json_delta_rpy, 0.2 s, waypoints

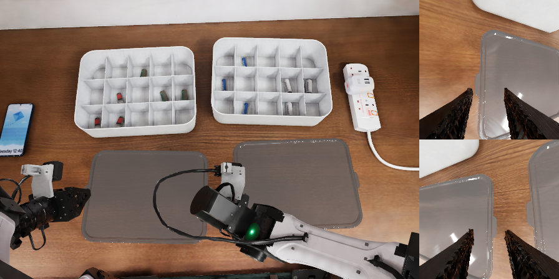R 208 22 54, 50 30 -81, -4 -93 -37, 44. L 223 341 51, 47 -36 -81, -4 -92 38, 48. Camera 66 24 793, 36 0 -93, -4 -100 -1

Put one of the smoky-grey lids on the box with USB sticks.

{"right": {"position": {"x": 0.0, "y": 1.1, "z": -2.8}, "rotation": {"roll": -0.2, "pitch": -0.2, "yaw": -0.5}}, "left": {"position": {"x": 0.0, "y": 0.4, "z": -0.2}, "rotation": {"roll": 0.1, "pitch": -0.1, "yaw": -0.1}}}
